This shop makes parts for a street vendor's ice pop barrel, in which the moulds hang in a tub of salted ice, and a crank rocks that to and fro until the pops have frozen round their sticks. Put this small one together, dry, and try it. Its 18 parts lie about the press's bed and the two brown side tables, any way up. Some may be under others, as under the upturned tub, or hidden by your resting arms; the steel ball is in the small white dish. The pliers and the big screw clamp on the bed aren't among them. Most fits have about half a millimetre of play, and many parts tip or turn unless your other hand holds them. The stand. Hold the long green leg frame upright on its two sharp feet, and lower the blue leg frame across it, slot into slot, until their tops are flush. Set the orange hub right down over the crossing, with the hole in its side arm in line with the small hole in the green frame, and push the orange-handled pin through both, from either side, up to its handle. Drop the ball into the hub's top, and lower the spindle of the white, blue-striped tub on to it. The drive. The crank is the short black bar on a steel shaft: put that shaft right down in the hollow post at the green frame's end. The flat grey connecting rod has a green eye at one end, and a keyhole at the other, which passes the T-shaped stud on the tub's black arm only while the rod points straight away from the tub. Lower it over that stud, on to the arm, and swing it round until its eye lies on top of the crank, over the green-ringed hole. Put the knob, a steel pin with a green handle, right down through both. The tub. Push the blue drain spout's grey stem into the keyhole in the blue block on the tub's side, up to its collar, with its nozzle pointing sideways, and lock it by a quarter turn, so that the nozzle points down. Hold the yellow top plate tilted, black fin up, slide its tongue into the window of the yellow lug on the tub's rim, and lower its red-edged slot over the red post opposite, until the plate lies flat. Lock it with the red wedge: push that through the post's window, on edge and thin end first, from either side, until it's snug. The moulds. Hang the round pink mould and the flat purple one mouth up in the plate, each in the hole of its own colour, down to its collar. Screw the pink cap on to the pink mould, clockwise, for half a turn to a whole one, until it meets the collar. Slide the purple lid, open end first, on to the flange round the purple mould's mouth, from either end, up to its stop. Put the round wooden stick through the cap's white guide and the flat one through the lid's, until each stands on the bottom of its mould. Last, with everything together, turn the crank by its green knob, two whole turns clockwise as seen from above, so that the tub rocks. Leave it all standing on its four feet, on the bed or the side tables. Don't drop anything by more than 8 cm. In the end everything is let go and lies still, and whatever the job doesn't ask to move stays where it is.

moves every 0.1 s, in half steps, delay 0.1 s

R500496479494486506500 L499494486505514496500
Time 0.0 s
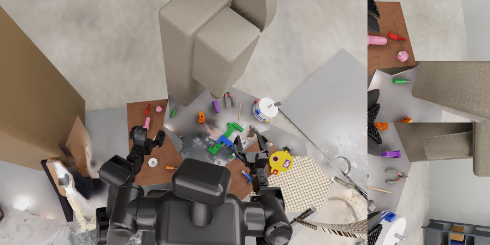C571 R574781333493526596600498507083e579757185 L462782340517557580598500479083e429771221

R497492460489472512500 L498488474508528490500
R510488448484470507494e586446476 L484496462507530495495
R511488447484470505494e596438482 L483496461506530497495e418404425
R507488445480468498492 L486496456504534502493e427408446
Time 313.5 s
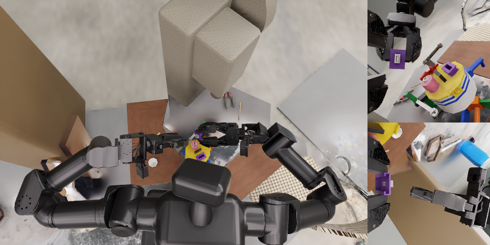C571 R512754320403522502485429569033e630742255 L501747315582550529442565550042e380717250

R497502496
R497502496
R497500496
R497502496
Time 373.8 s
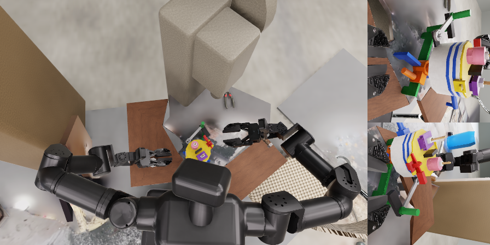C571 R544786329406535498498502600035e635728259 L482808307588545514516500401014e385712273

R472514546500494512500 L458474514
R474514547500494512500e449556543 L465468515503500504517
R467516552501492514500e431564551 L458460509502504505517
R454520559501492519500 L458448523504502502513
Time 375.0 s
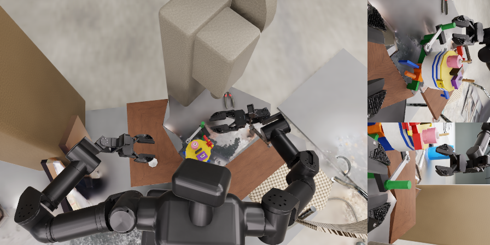C571 R532792345402518488487500599031e614748277 L467786312583555505506500400055e381719236

L517478502
L516480504
L511484504501502503500
L510486503
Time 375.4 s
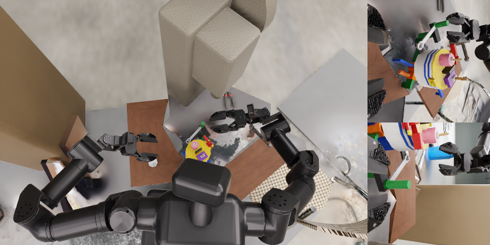C571 R532792345402518488487500599031e614748277 L470782312583556504505500400055e380718237

L510486503
L510488503
L510488503
L507490504502502501500
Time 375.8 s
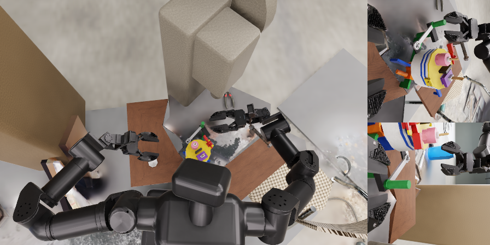C571 R532792345402518488487500599031e614748277 L472780312582557503504500400055e380718238

L504494502
hold
hold
hold
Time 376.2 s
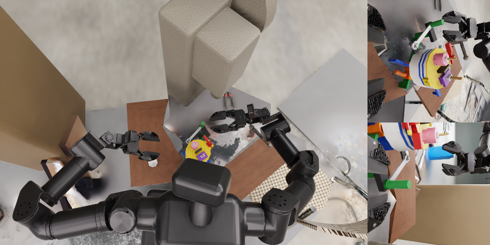C571 R532792345402518488487500599031e614748277 L473779312582557503503501400055e380717239

R483502498
R471504495
R465504492
R472506494
R478506495
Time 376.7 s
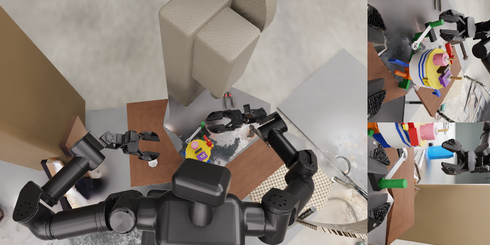C571 R527792345402517488488500599031e613748278 L473779312582557503503501400055e380717239

R485504494
R487504495
R486506497
R482506495
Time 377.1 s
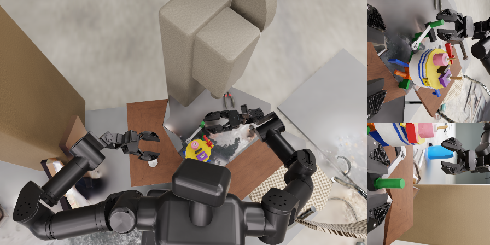C571 R524792344402517488488500599031e612749278 L473779312582557503503501400055e380717239

R482506495
R489504494
R496504495
R499504497
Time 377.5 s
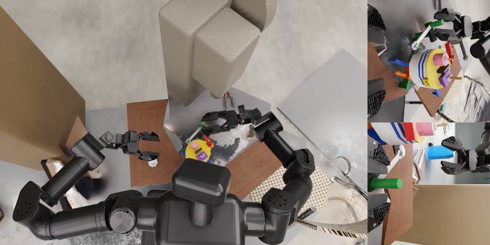C571 R522792344402517488487499599031e612749279 L473779312582557503503501400055e380717239

R499504497497500501469
R499504497497500501469
R499504497498500499477
R499504497498500499485
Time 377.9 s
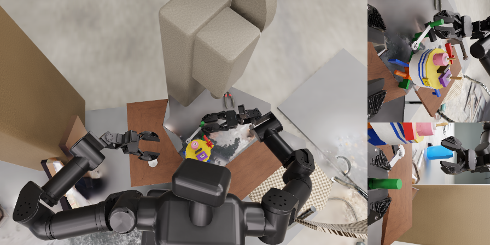C571 R521792344402517488487500599017e611749279 L473779312582557503503501400055e380717239

R499504497500500500485
R501504498500500500485
R501504498
hold
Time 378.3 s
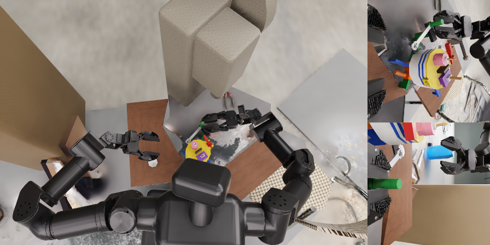C571 R521792344402517488487500599017e611749279 L473779312582557503503501400055e380717239

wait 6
R504502500
R507500504
R515500506
R521500507
R529502505
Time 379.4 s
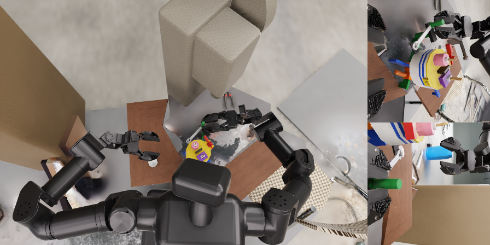C571 R523792344402516487487500599017e612749279 L473779312582557503503501400055e380717239

R536502501
R536502492
R529502484
R522500473
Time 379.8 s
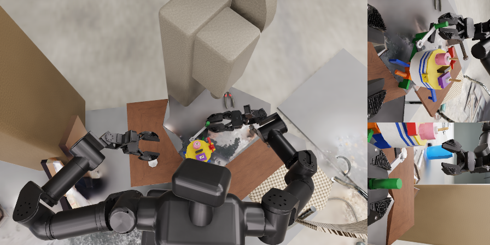C571 R529792344402517488488500599017e614748277 L473779312582557503503501400055e380717239

R514500467
R502500462
R495500463
R486500463
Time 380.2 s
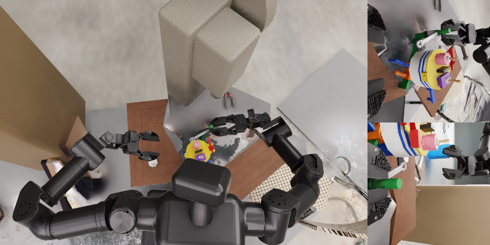C571 R532792339402517489489500599017e618747273 L473779312582557503503501400055e380717239

R480502466
R472502471
R470502476
R467500484
